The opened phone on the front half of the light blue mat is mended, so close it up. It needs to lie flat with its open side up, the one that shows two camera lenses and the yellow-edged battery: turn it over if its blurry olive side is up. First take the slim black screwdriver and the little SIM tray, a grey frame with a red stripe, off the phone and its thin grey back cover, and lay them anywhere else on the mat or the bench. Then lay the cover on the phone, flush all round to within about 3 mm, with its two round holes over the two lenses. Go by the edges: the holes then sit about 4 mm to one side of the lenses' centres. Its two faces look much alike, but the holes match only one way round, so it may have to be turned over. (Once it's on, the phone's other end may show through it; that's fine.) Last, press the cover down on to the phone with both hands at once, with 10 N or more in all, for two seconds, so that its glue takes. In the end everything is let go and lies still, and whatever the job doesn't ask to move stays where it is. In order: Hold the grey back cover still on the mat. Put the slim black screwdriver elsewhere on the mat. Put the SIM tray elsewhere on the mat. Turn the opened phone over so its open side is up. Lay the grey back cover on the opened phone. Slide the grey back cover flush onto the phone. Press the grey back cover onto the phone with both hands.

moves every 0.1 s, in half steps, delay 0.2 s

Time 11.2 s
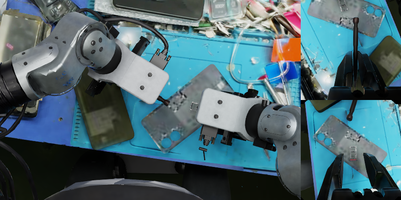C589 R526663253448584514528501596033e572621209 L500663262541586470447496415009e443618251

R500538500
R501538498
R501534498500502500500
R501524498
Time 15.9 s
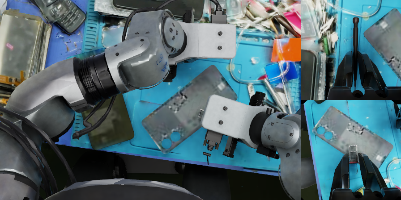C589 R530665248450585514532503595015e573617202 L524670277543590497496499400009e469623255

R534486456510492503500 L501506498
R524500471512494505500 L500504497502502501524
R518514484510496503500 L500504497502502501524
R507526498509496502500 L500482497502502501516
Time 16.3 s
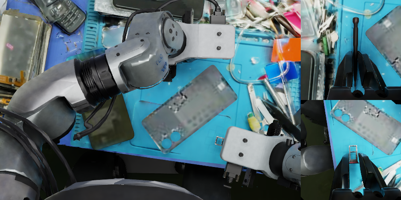C589 R537665237450586513530503595015e573610192 L524671277543590498496499400016e469624254

R502530501506496502500 L501458498
R496524502 L498456499
R494514500 L497466497499504502500
R494504500 L483466499505518504500
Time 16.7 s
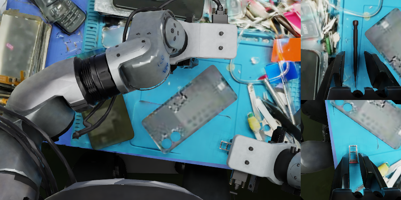C589 R539670237449585515529501596015e573609190 L524666278542591499495501400032e468622256

R493500502 L470456501509534508500
R496498502502498501517 L453454497514554512500
R496498502502500501517 L448456490512568513500
R497476503502500501512 L436466483510576513500
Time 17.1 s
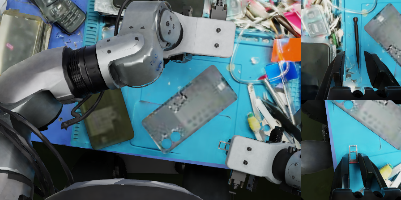C589 R538671236448584515528501596019e572609190 L519659279538593498480506402032e464616259

R499454504 L433472477504580514500
R496444505 L426484469498582512540
R493446505 L422490463492582509540
R493466505 L416508451480578502537
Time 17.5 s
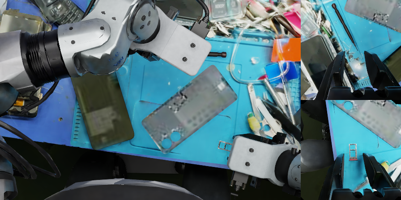C589 R539667236450585515529500596031e573608189 L506655277526596487439506421045e453609261

R495480503 L410520443473574495517e450486482
R493490502 L413536435466562487507e458498478
R494492500 L417544431462554483500
R493494499 L445538444467536483500
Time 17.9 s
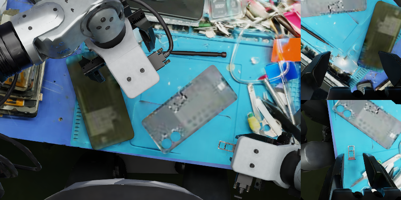C589 R539663237450585516529499596031e573606188 L490658267515592465411498454081e445607258

R494494500 L460528464476524485500
R494494500 L479512485489510491500
R497496500 L491504495494502495500e500492503
Le499486504
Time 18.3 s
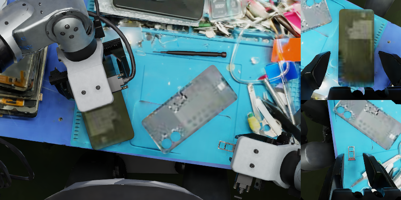C589 R538663237449584516529500596031e573606188 L483664259515584448404500472081e443609256

hold
hold
hold
hold
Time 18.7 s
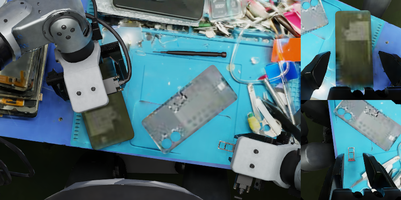C589 R538662237448584516528499596031e573605188 L482664259515584447404499473081e443609256

hold
hold
hold
hold
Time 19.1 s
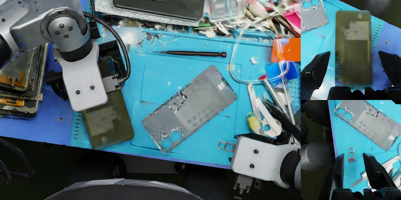C589 R538662237448584516528499596031e573605188 L482664259516583447404500471081e443609256

L500506500
L500512500
L501524498
L500534497
L500536497e515504507
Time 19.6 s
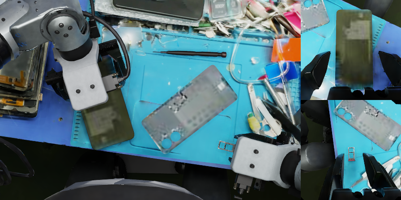C589 R538662237448584516528499596031e573605188 L482665259516583447404500471081e443609256

L496532499e515502507
L494524498
L498516496
L498510496
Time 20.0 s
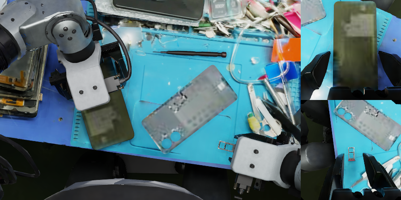C589 R538662237448584516528499596031e573605188 L482670259516584447404500471081e445610257

L498506496
L498504496
L498504496
L498504496500500503482
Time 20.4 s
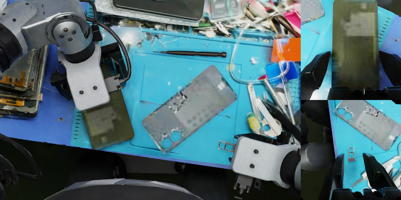C589 R538662237448584516528499596031e573605188 L482671259516583447404500471081e446611257

L500504497500500503482
L500502497499500502489
L498502499499500502490
L500502497500500500490
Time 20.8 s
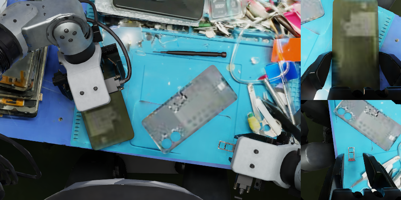C589 R538662237448584516528499596031e573605188 L482671259516584447404500471074e446611257

hold
hold
hold
hold
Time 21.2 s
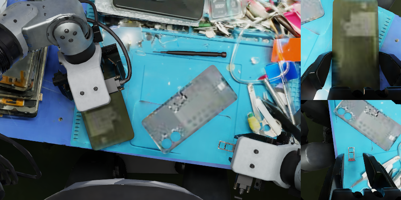C589 R538662237448584516528499596031e573605188 L482671259516584447404500471074e446611257

hold
R491490508498500509540 L500482500
R482480516495500519540 L500464500
R458452538488502542537 L502458501
R441432552481502560518 L509462505504502493490
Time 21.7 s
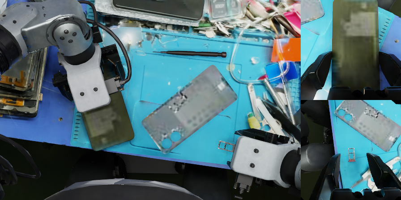C589 R537661238445582515528501596064e574607191 L481670258515584447405498470074e445610257

R428416565477504574507 L515460507515506482490
R423410563472504581500 L518450513529510472490
R422408565470502582500 L524444518546516458490e454456477
R422408562469500584500 L533442517554522448490
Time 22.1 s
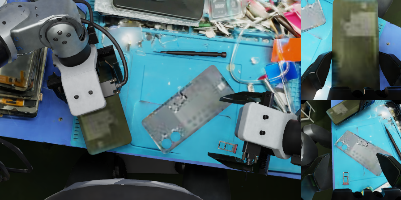C589 R526648250417556509524521595081e573616201 L481664258519585452404506472074e440606255

R424412562470500579500 L534442515558526444490
R429414560471500578500 L538440514559528442490
R447436544477500559500 L535440514560528444490
R463454532484498541500 L534438515562528445490
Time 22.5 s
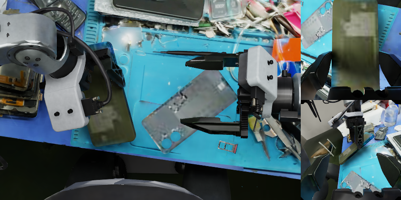C589 R512632262401511504509543590081e568625214 L486656261542588475409540489074e432600249

R482478516492498519500e493502520 L532438514562530445490
R489486509498498509500e503496513 L531436516562530445490
R496492502 L530436514562530445490
R495490503 L528436516563528446490e482506459
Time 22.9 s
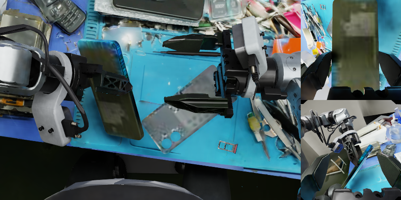C589 R508628266400495504501551586081e564629220 L490648262567574495428566519074e426599241

R496492502 L529434519563526446490e486510464
R496492502 L528430523566526446490
R497494500 L525426526569526446490
R497496500 L523432519566528446490
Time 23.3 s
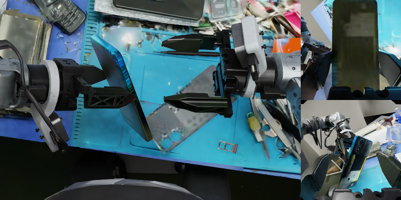C589 R508627266400494504500551586081e564628220 L495640263587550503456574551074e423600235

L521436515562526448490
L520438517558524450490
L511452515545518462490
L507464514535512474490
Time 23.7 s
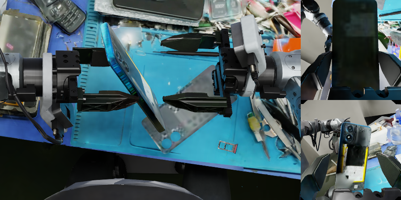C589 R507627266400494503500550586081e564628221 L499630264598519500488562578074e423604233

L499480510520504488490
L499484507511502493490
L499488507505500497490
L499488507
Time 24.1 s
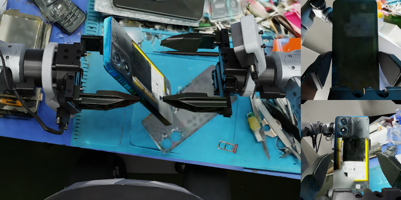C589 R507626266400494503500550586081e564628221 L500627265600509496499552586074e424608234

L500488506
L500488506
L499490504
L500494503
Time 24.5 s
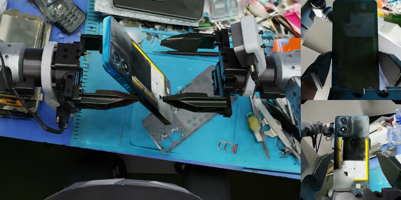C589 R507626266400494503500550586081e564628221 L500627265600508496499551586074e424608234

L499496502
hold
hold
hold
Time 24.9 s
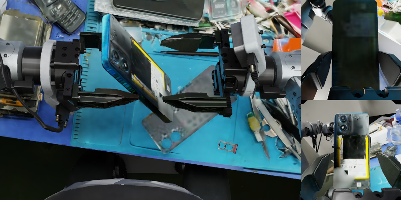C589 R507626266400494503500550586081e564628221 L500626266600508497499550586074e424607234

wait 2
R490504497497500500500
R480506493494500500500
R481506495
R491506495
R497504497
hold
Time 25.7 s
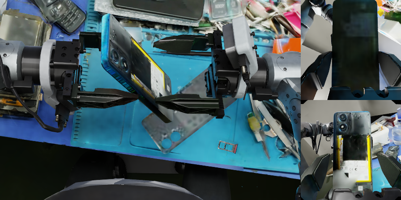C589 R505627265400494503500552586081e563629220 L500626266600508497499550586074e424607234

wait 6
R498502499
R498504499
R493506496
R487508497
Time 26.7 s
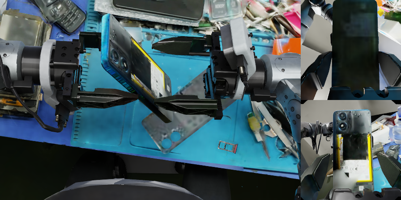C589 R504627265400494503500553585081e563629220 L500626266600508497499550586074e424607234

R484508494
R484508494
R488506495
R491504498
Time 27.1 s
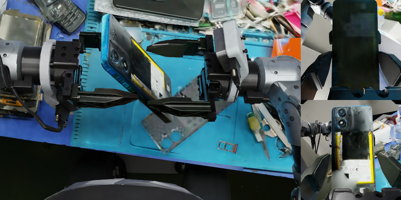C589 R502629264400494504500553585081e562630220 L500626266600508497499550586074e424607234

R496502499
hold
hold
hold
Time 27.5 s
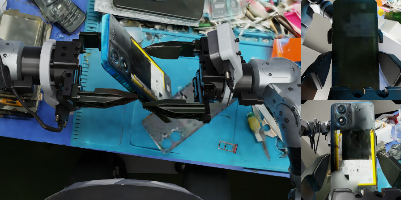C589 R501629264400494503500552585081e561631219 L500626266600508497499550586074e424607234

R500500500500500500482
R500500500500500500482
R500500500500500500489
R500500500500500500490
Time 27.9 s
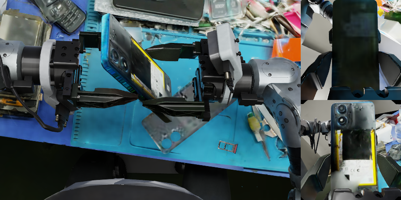C589 R501629264400494503500552585074e561631219 L500626266600508497499550586074e424607234

R500500500500500500490
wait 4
L501500498500500500514
L500500500500500500509
L501500498500500500507
hold
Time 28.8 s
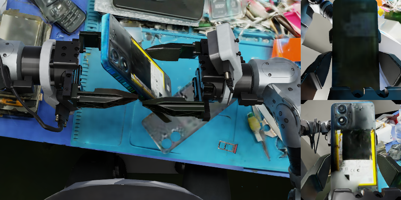C589 R501630264400494504500552585074e561631219 L500625266600507497499550587081e424607234

L501504498
L500504500
hold
hold
